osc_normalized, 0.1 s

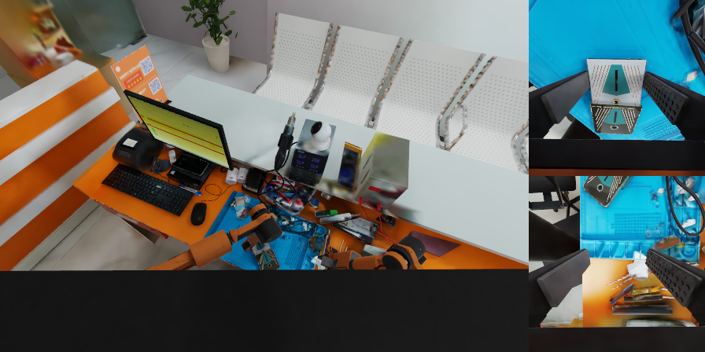R 232 -186 93, 15 35 -92, 91 -41 0, 73. L 342 18 17, 1 0 -100, 48 -88 0, 70. Base. Camera 58 0 939, 56 0 -83, 0 -100 0

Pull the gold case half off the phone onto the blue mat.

[0.028, 0.069, -0.027, -0.018, 0.016, 0.001, -1.00, -0.017, -0.010, -0.001, -0.005, 0.005, 0.116, -0.72, 0.000, 0.000, 0.000]
